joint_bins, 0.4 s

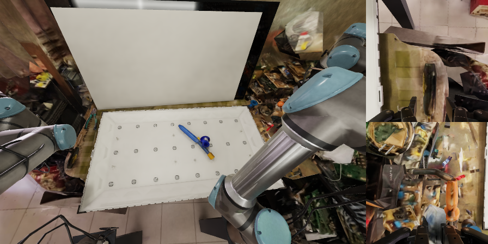R joints 40 -67 74 -102 -92 -49, 530 -746 248, 2 -9 -100, 2 100 -9, 18. L joints 93 -88 126 -128 -90 7, 415 457 80, 0 0 -100, 8 100 0, 48. Camera 69 2 751, 55 -14 -82, -15 -99 7

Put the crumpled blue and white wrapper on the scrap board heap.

111 134 117 133 151 64 0 128 128 128 128 128 128 139
